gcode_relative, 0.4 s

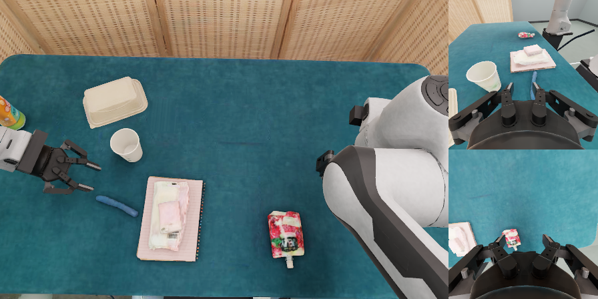R 369 -285 225, 0 0 -100, -15 -99 0, 85. L 391 303 89, -13 -77 -62, -98 17 0, 44. Camera 172 -29 865, 37 0 -93, 3 -100 1

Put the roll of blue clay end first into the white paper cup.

T2 G91 G1 X-17.2 Y-1.0 Z-25.5 A2.5 B0.1 C-4.1 S44.3
